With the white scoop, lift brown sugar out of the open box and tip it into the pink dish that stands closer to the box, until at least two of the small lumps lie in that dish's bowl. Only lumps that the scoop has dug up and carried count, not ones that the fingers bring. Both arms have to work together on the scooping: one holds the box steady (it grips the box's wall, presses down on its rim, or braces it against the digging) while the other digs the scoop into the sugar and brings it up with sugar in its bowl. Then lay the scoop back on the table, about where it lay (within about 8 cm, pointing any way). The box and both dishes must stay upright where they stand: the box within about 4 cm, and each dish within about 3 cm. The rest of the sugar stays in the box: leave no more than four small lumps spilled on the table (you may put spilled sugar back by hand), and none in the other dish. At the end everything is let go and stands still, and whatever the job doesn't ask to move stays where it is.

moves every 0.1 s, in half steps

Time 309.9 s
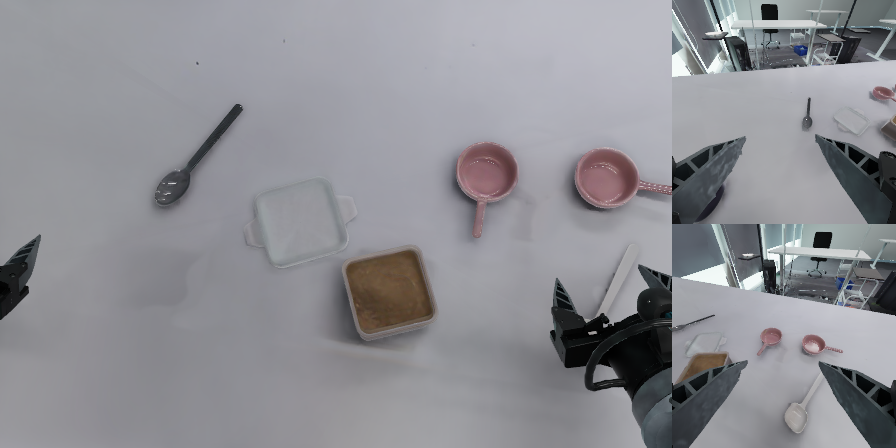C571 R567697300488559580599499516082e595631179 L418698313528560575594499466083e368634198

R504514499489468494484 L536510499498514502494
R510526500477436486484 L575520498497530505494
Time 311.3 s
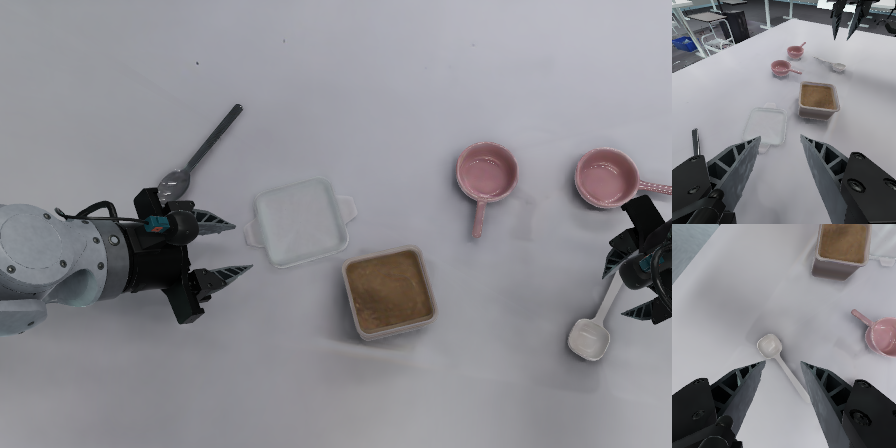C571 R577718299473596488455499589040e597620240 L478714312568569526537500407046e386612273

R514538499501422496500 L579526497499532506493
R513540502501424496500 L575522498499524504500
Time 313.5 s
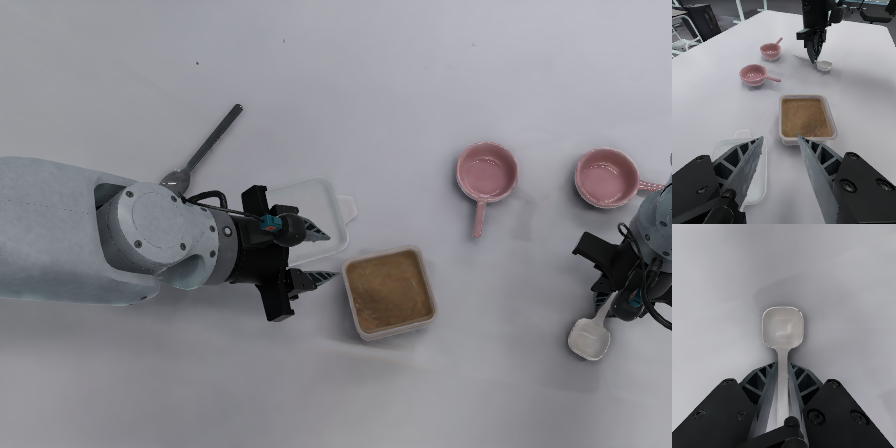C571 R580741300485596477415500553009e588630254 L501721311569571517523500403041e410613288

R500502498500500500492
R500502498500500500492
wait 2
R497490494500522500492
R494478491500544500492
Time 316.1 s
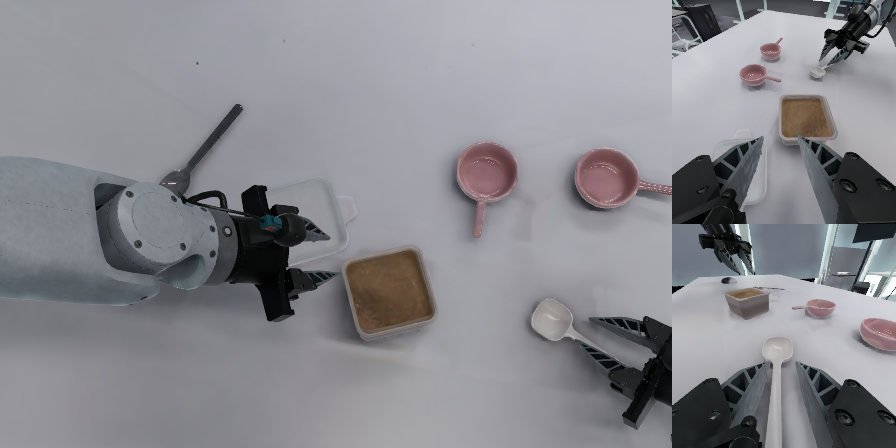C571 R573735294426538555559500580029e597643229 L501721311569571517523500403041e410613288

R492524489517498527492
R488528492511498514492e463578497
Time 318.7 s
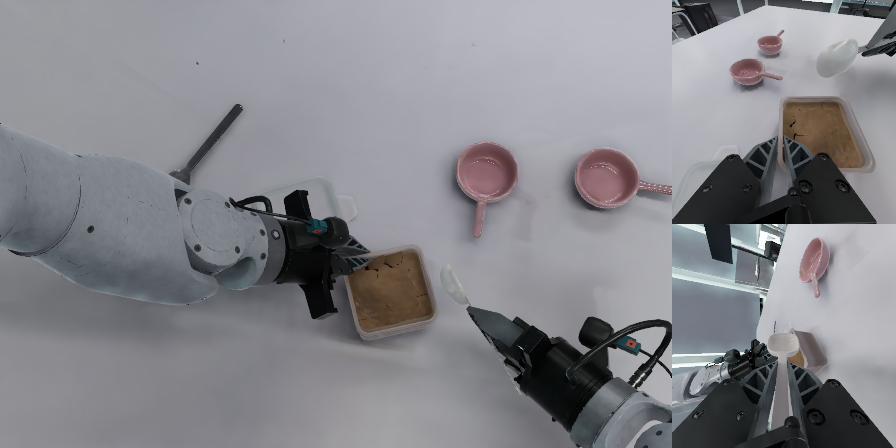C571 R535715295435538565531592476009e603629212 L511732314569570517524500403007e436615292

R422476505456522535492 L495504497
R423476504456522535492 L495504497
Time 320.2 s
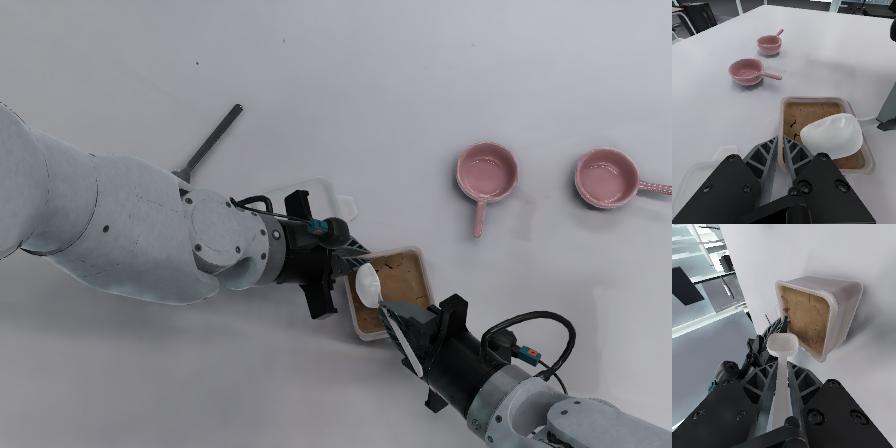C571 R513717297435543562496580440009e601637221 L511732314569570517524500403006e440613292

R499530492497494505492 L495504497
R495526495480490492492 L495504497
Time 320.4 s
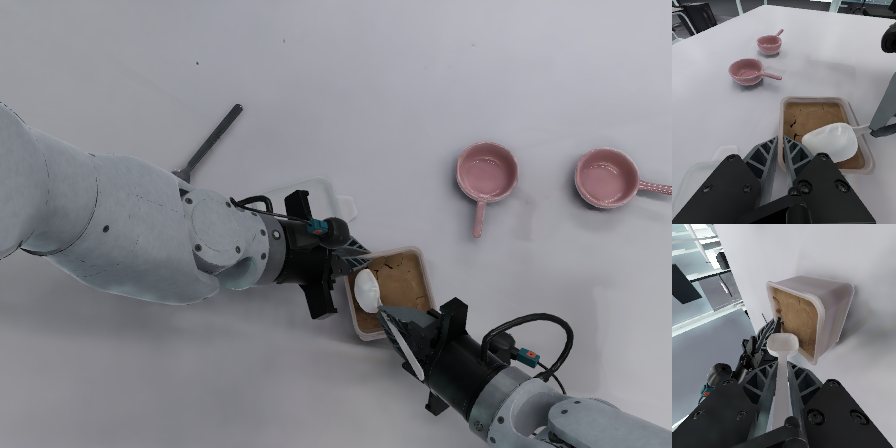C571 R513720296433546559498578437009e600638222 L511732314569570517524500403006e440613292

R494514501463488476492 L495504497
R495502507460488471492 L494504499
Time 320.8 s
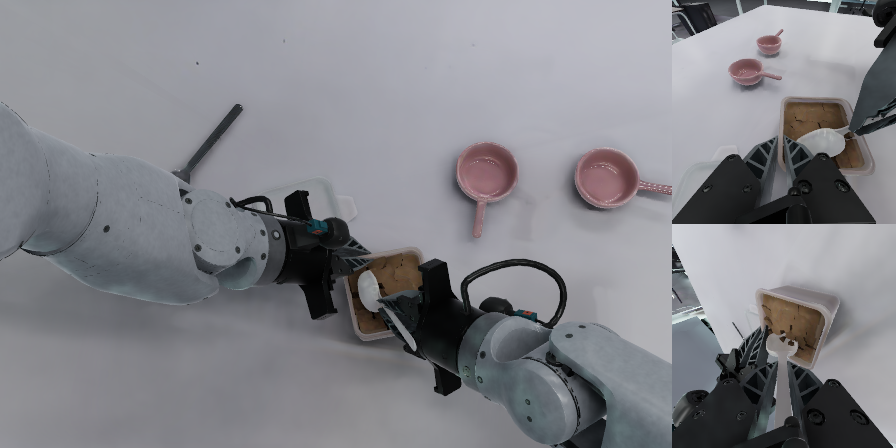C571 R514721298444573539517557419009e600638225 L511732314569570517524500403006e440613292

R515496501465508466492 L496504499
R516494499473504466492 L496504499
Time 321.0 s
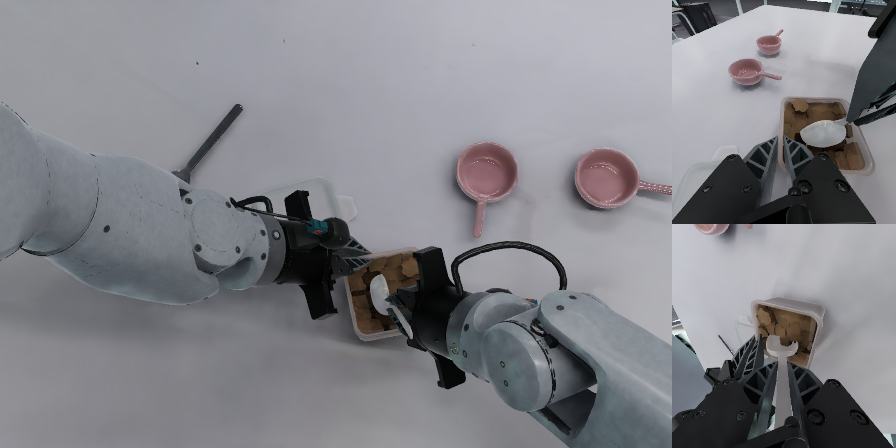C571 R516721298455584531522544413009e598642226 L511732314569570517524500403006e440613292

R515492505484498468492 L494504499
R523494504505482473492 L494504499
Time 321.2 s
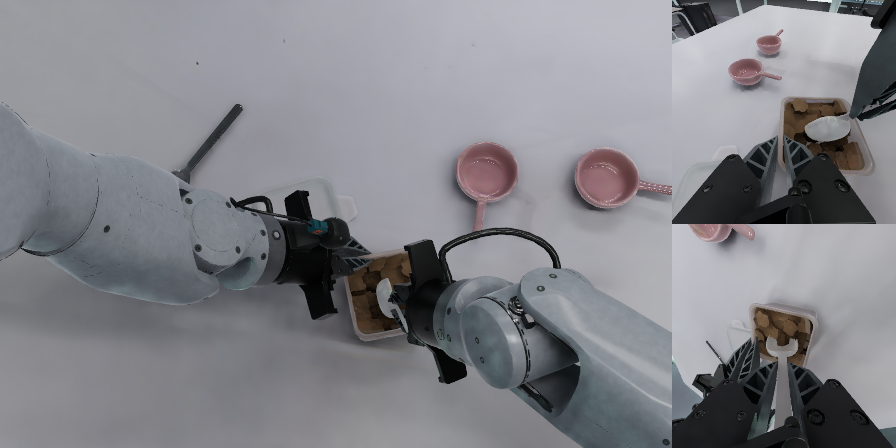C571 R518721298463589527529538412009e597643229 L511732314569570517524500403006e440613292

R526500497521466480492e507496482 L494504499
R520502490521458484492e509494474 L494504499
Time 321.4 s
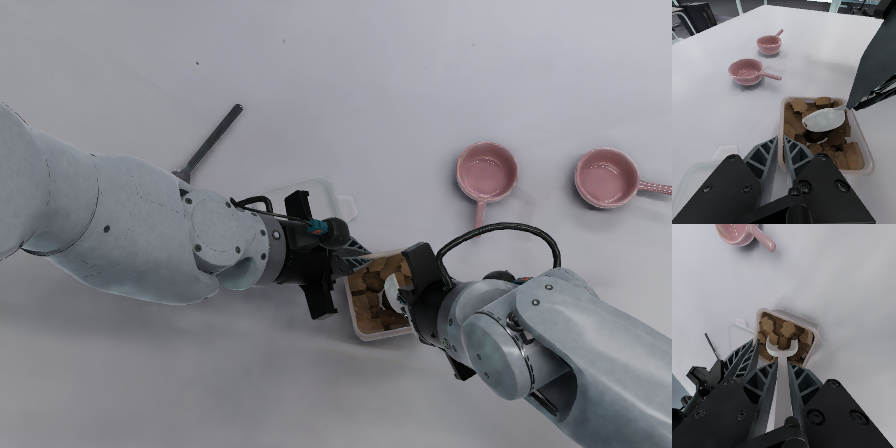C571 R520721298466589529544543421009e598642228 L511732314569570517524500403006e440613292

R517506493519460484492 L496504499
R512506498521458484492 L496504499
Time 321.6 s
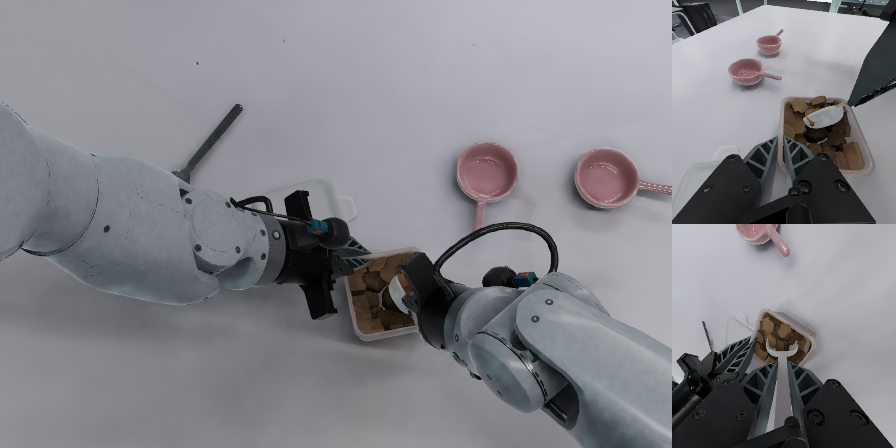C571 R521722297467589531558545433009e598641227 L511732314569570517524500403006e440613292

R508506499521458484492 L494504499
R508506499521458484492 L494504499
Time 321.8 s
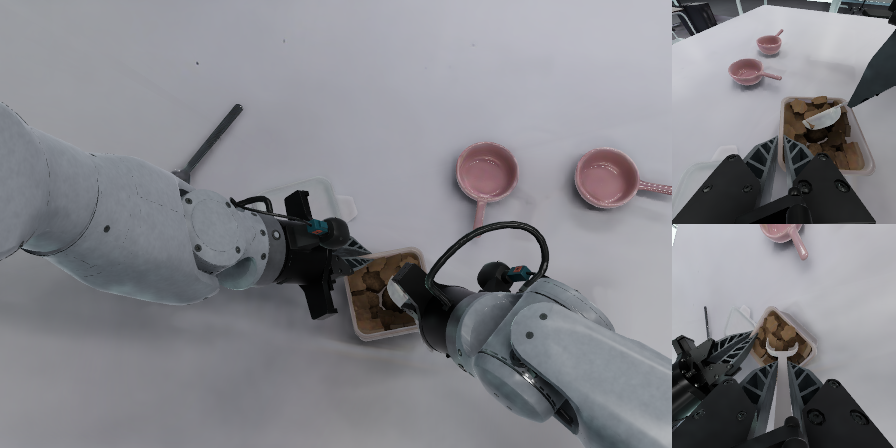C571 R522722297467588533571547447009e599641226 L511732314569570517524500403006e440613292

R510506500521458484492 L496504499
R512506500519458484492 L496504499
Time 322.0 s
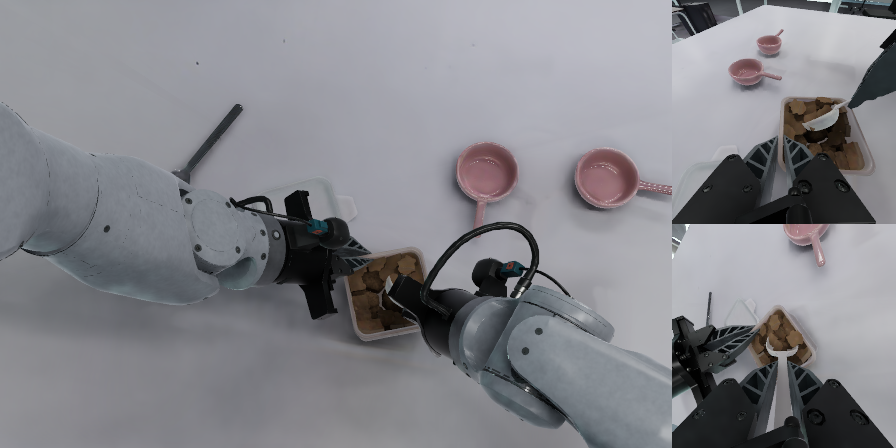C571 R522723297466588534581546464009e599640225 L511732314569570517524500403006e440613292

R512506500519458484492 L494504499
R511506502525464481492 L494504499
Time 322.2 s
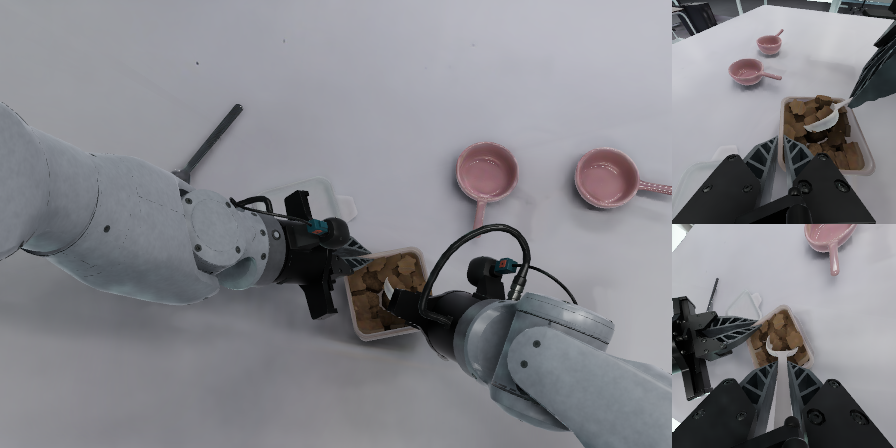C571 R523723297466587536588543480009e600639225 L511732314569570517524500403006e440613292

R507508503531470480492 L496504499
R502508500535478479492 L495504497
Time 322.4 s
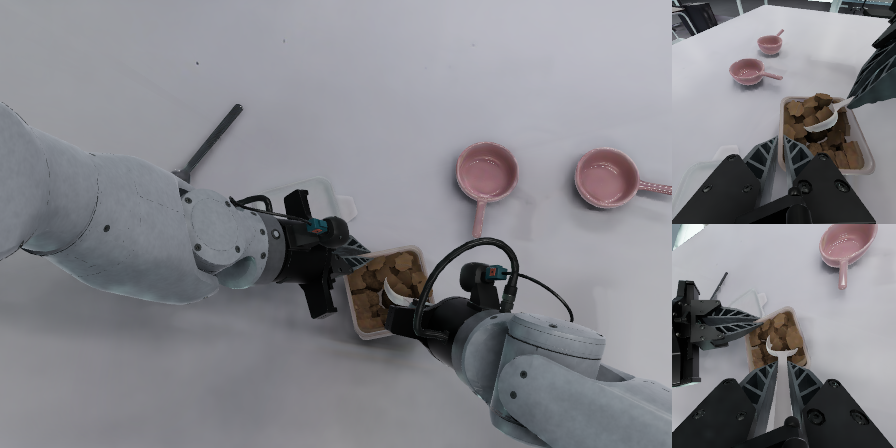C571 R523724297468584543593537495009e600639224 L511732315569570517524500403006e440613292

R500506498539484478492 L495504497
R496506499541484478492 L495504495
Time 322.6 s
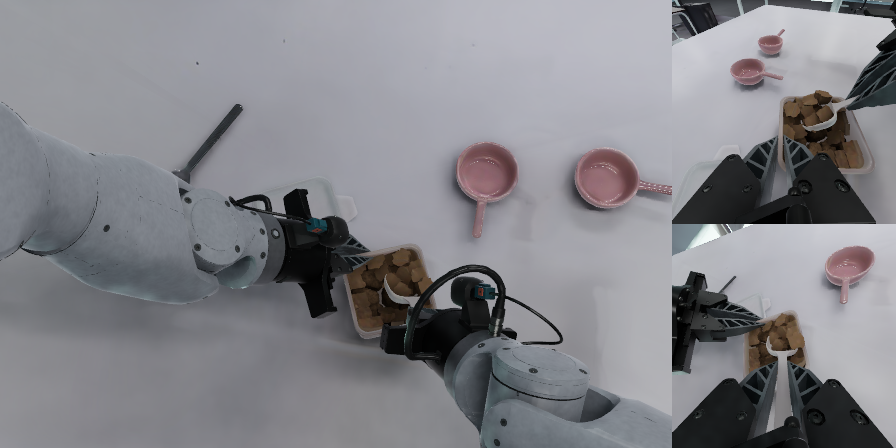C571 R523725298473579555596529506009e600640222 L511732315569570518524500403006e440613292

R493506497541482478492 L497504494
R490508492539484478492 L497504494
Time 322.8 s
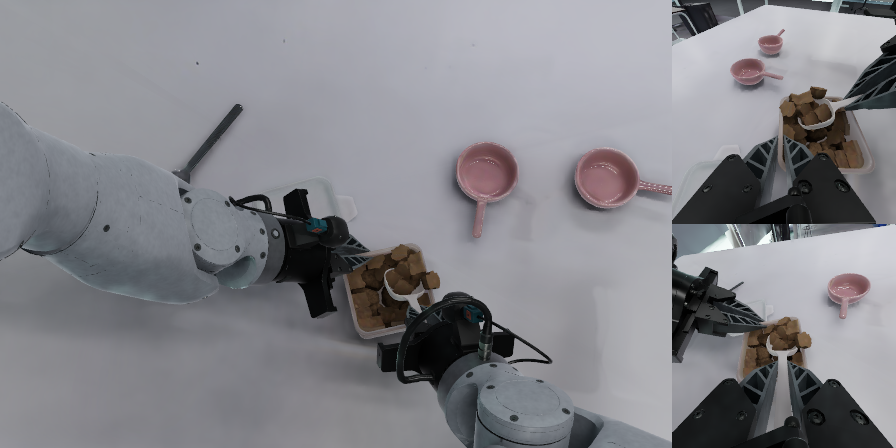C571 R523725298476572565597518516009e599642222 L511732315569570518524500403006e440613292

R488508492539486478492 L497504494
R489504486541492480492 L497504494
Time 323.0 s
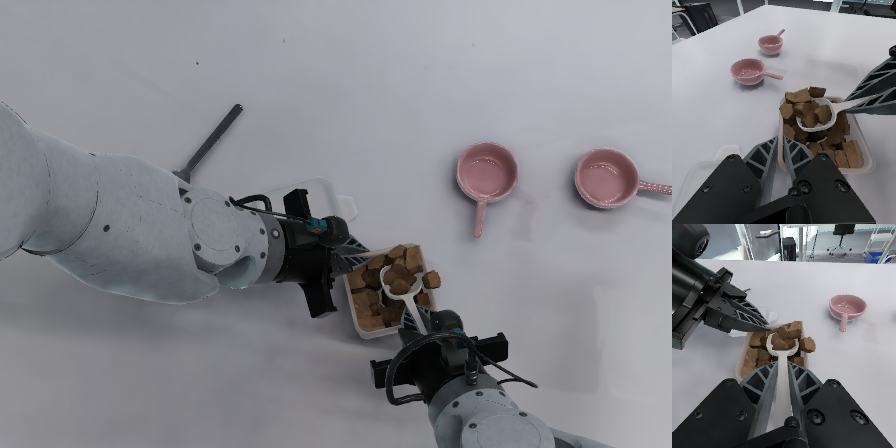C571 R523724298478562575597507523009e598645222 L511732315569570518524500403006e440613292

R491502483544498484492 L497504494
R485494472541500488492 L497504494
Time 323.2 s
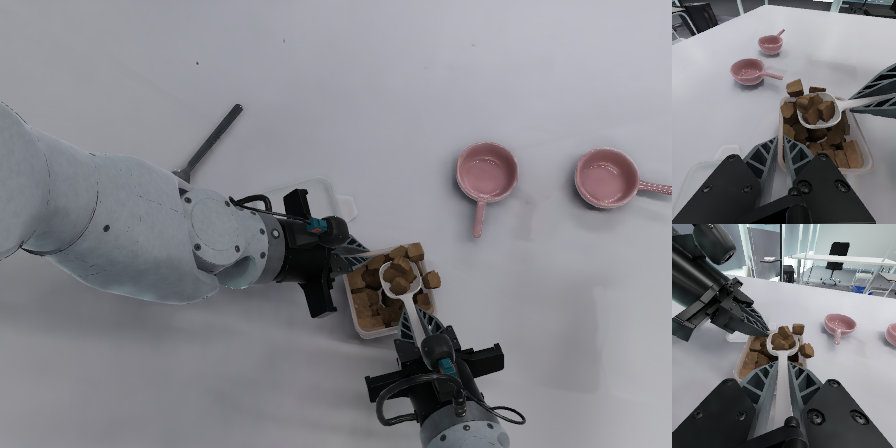C571 R522723297481549585597497523009e597649222 L511732315569570518524500403006e440613292

R480484467541500488492 L497504494
R486492478521500494492e488524510 L497504494
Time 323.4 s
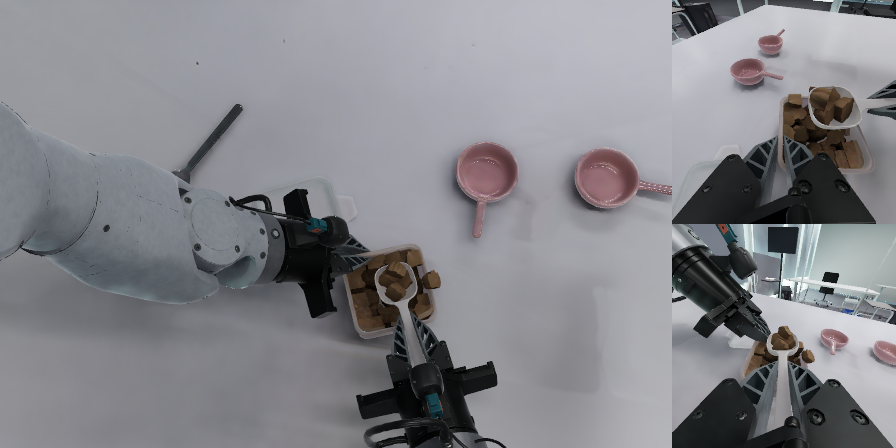C571 R520721294483538591597490523009e595652222 L511732315569570518524500403006e440613292

R491508487e496506511 L497504494
R501498504 L497504494
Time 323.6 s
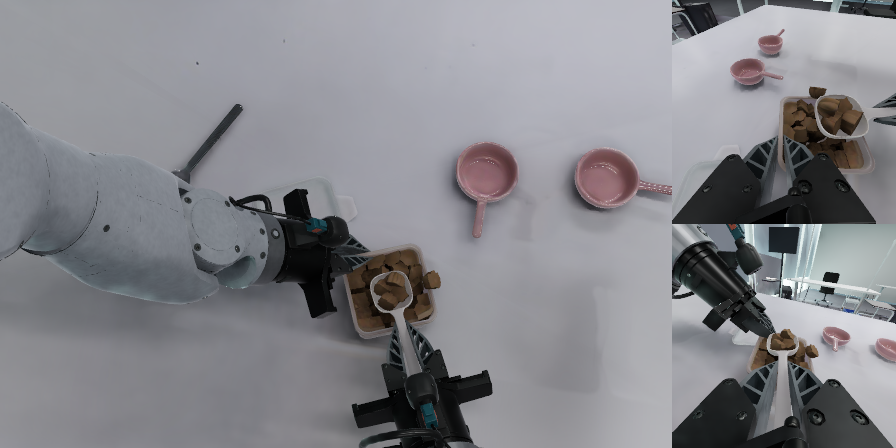C571 R520722293483538591597490523009e595653223 L511732315569570518524500403006e440613292

R501498504 L497504494
L497504494
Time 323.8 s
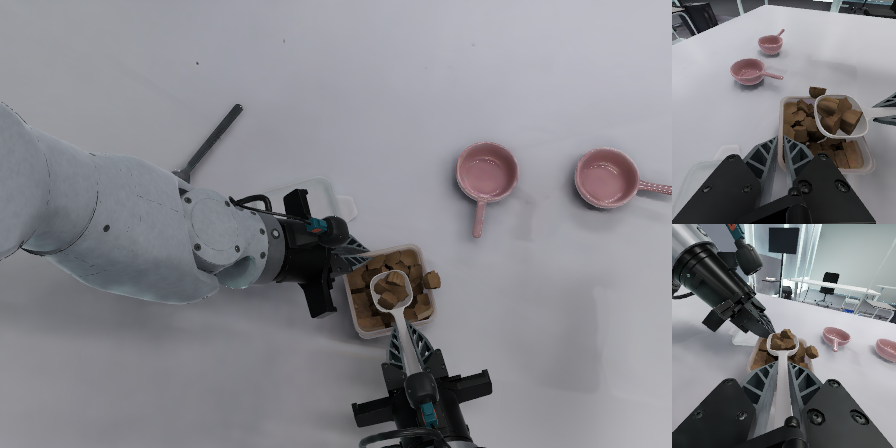C571 R520722294483538591597490523009e595653223 L511732315569570518524500403006e440613292

L497504494
L497504494
L497504494
L497504494
R527500534495494507492 L497504494500502500514
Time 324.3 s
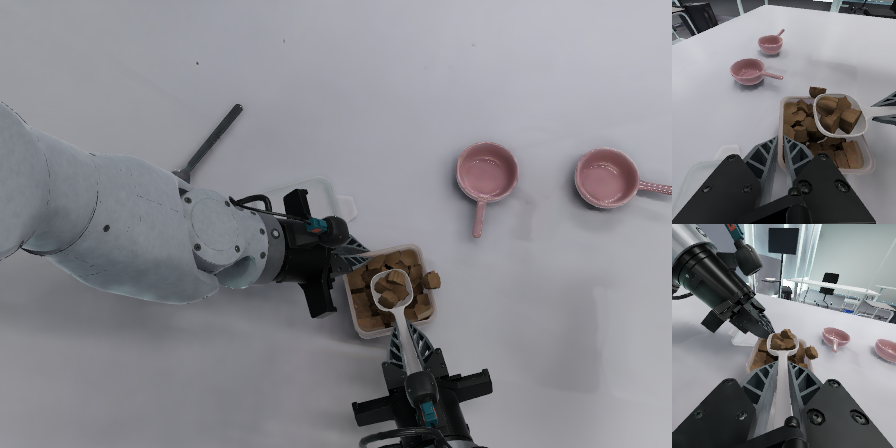C571 R519722294481539590597492524009e595652223 L511732315569570517524501403007e440613292

R553502567492490514492 L497504494500502500511
R583492592496492511492 L497504496498500500508
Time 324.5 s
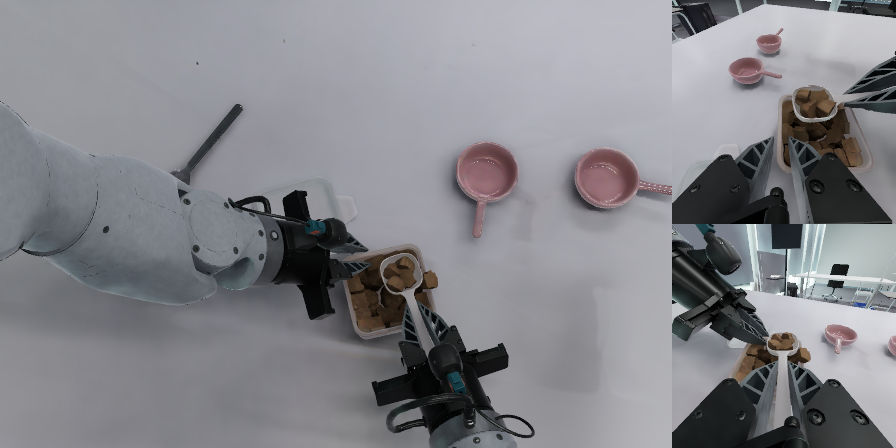C571 R525723301474541587596499529009e597647222 L511732314569570517523500403016e440613292

R582492590494490511492
R580492591494490513492 L498500502e522494498
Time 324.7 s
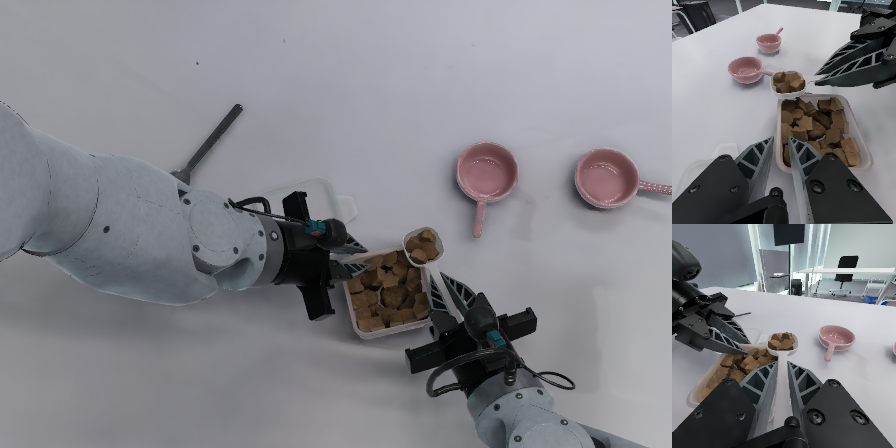C571 R531723309468543584594506533009e599643222 L511732314569570517524499403016e441613292

R580492591496492513492 L499500504e524492497
R573498586496492511492 L499500504
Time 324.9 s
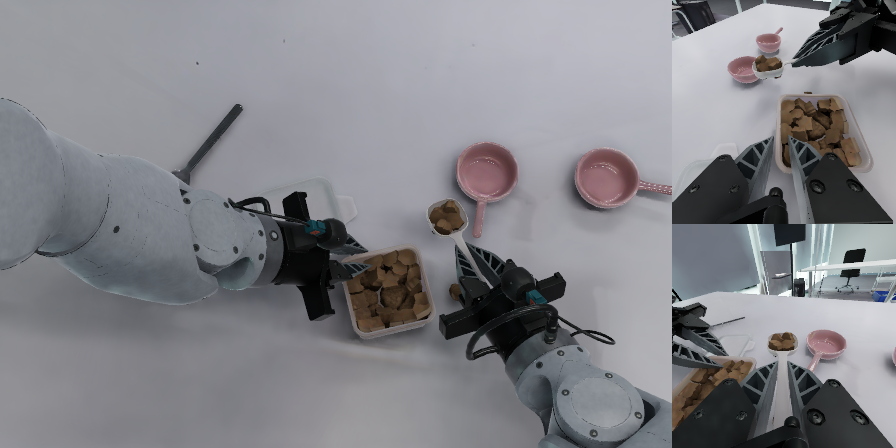C571 R539723318462543582593512536009e599641223 L511732314569570516523499403016e443612291

R568504579494492509492 L497500507
R553514565497496505492 L493484505
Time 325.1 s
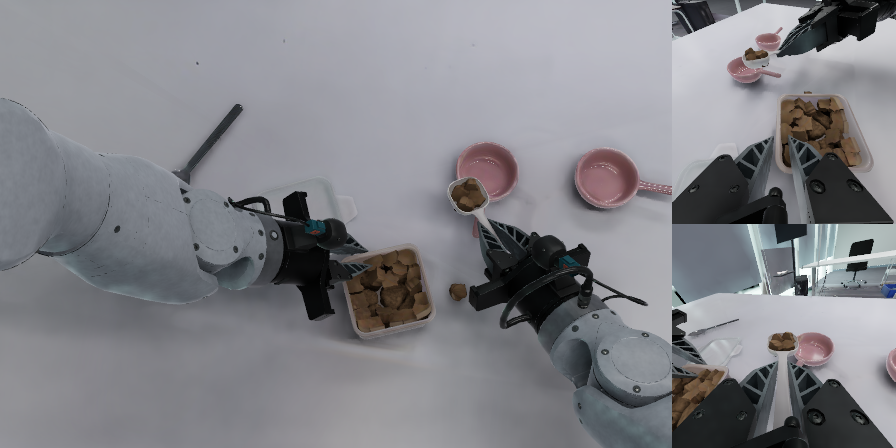C571 R545724325459544580591516538009e599641225 L510732314569571516523499403017e443611291

R543522553 L491468504
R517516527 L489460504e499458492
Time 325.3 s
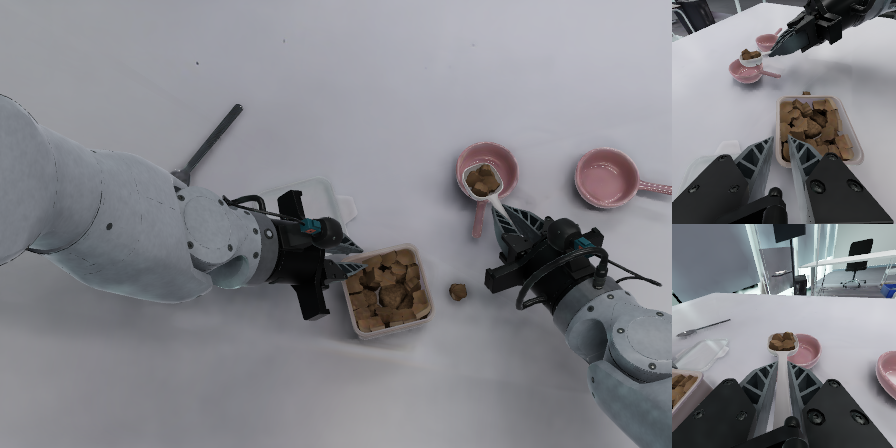C571 R549727329459544580591515538009e598643227 L509729313568571516523499403017e443609291

R504502511 L487458505e499458492
R496498503 L475458499502500500514
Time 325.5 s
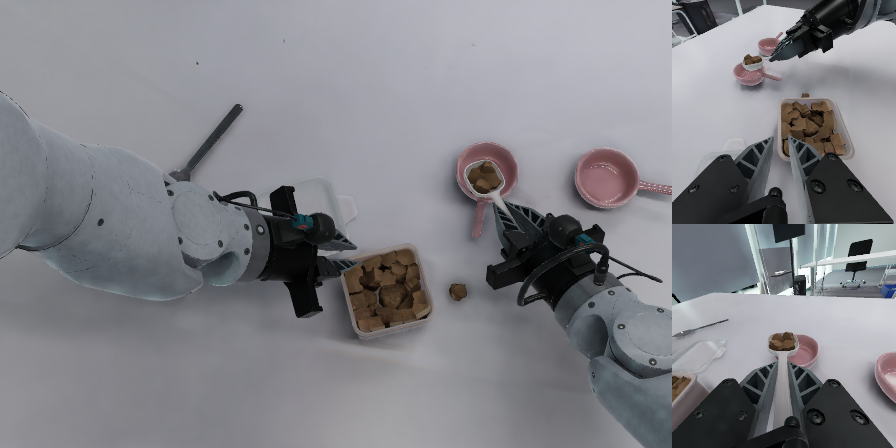C571 R549727330459544580591515538009e598643228 L507726313568571516523499403019e442605290

L467456496502500498514
L459456500502500498517
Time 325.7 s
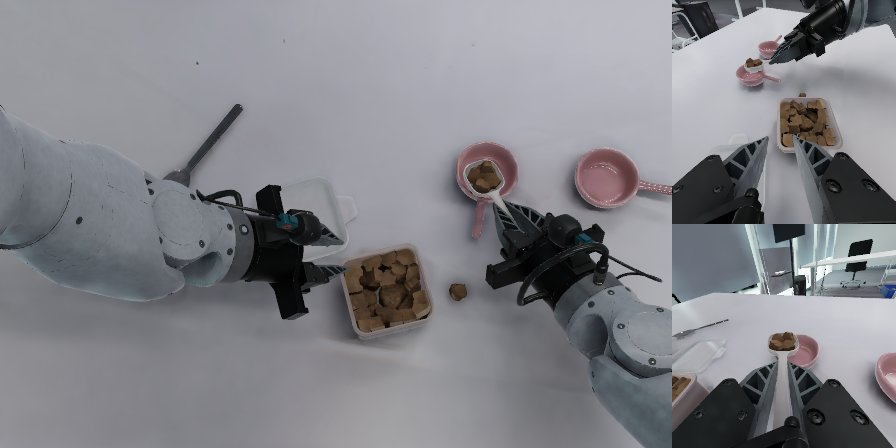C571 R549727330459544580591515538009e597643228 L503722312568571516523499403031e440600289

L457458498502498498511
L478472502502498498506
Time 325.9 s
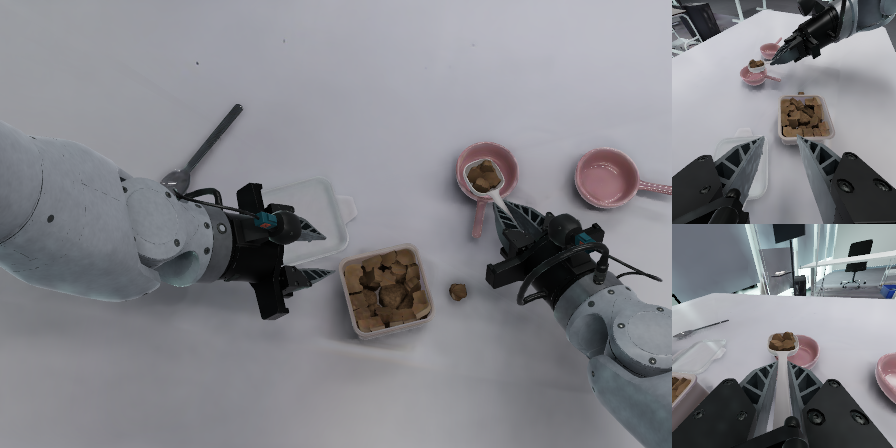C571 R549727330459543580591515538009e597643228 L499719311568571516523499403039e438597288

L495486505
L505492505
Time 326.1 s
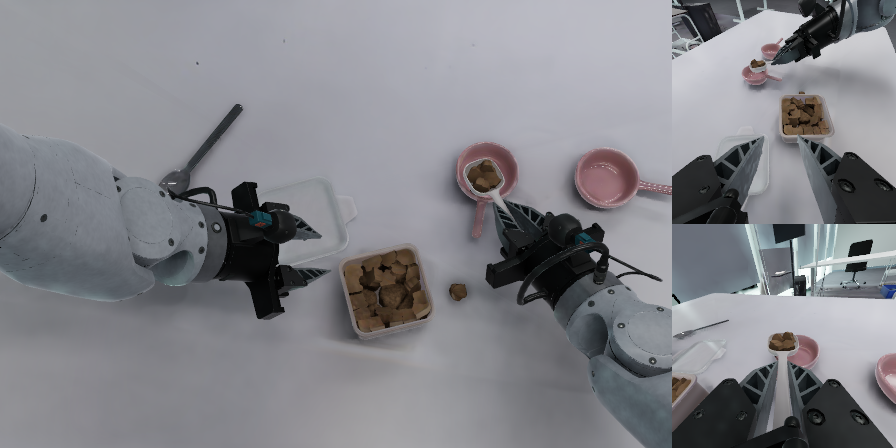C571 R549727330459543580591515538009e597643228 L498719311568571516523500403039e438596288

L505494505
L505494505
L505492505
L505494505
L503496504
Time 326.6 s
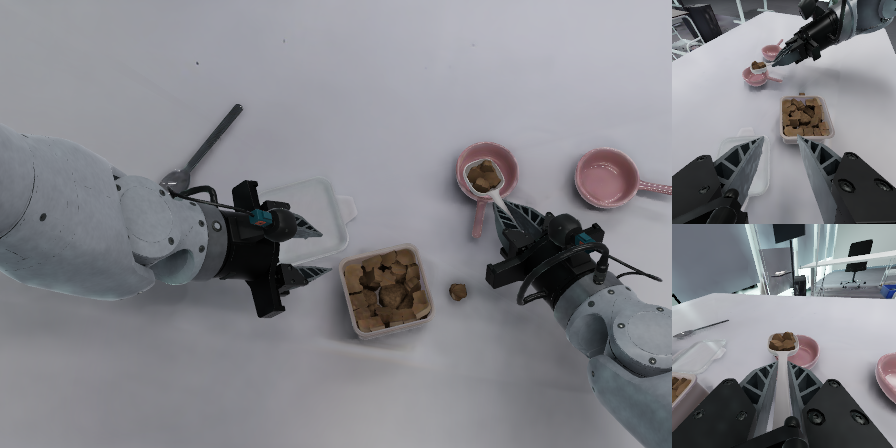C571 R549727330459543580591515538009e597643228 L498718312569571516523500403039e437596288

hold
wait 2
R498496502483510519492
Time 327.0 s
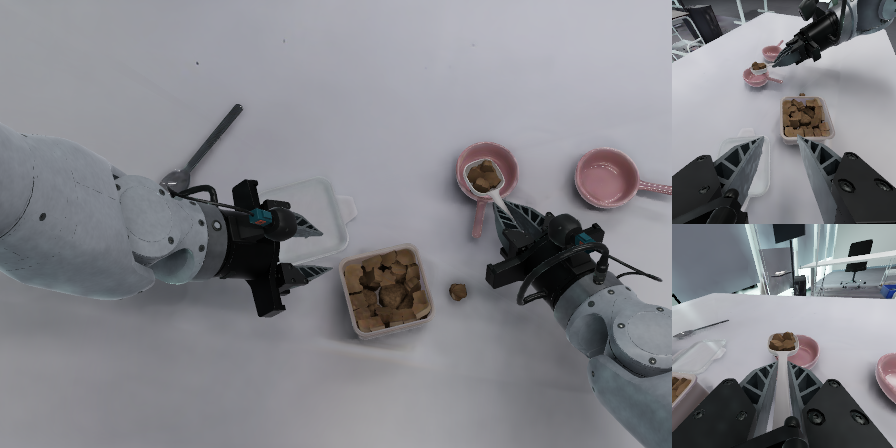C571 R549727330459544580591519536009e598643228 L499718312569571517524500403039e437596288

R494492503467518539492
R493486505462520544492
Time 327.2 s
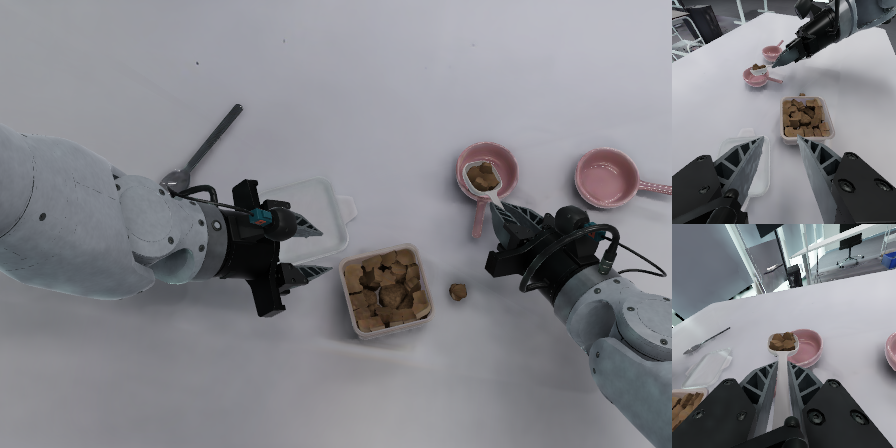C571 R548727330457549576589538525009e598643228 L499718312569571517524500403039e437596288

R498486509462520544492
R498484509463520544492
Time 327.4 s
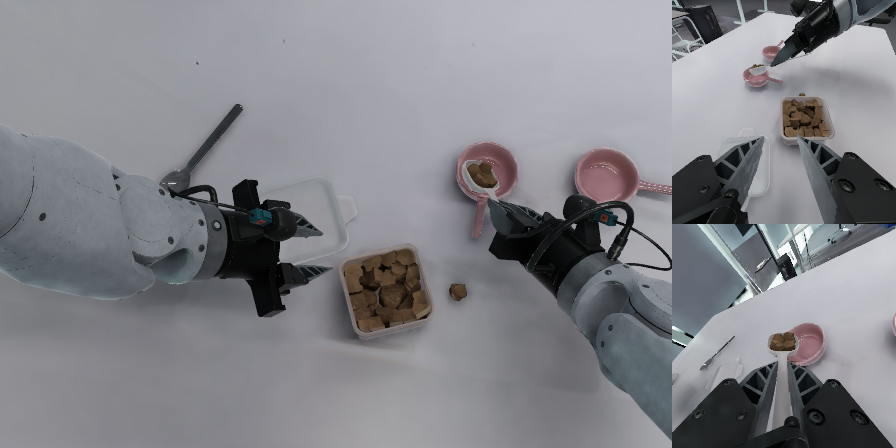C571 R547726330454552572582556512009e598642228 L499718312569571517524500403039e437596288

R498486509463520544492
R497488507462520544492
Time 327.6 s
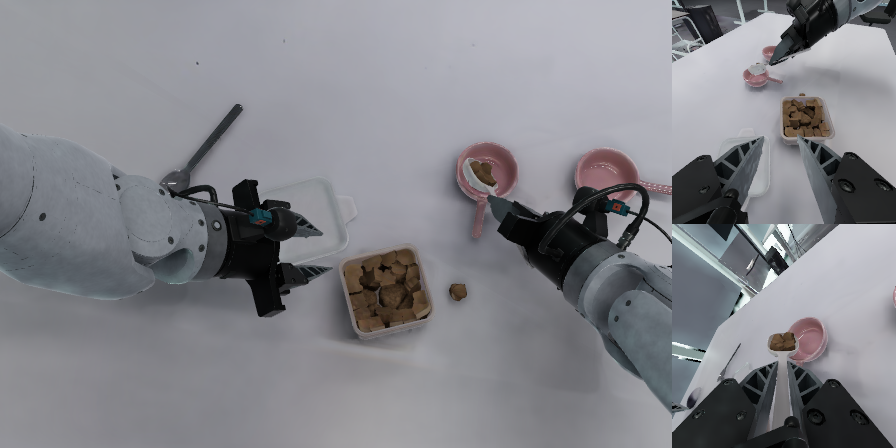C571 R547725331451555568572570496009e598642228 L499718312569571517524500403039e437596288

R497488507461520542492
R498490511465522543492
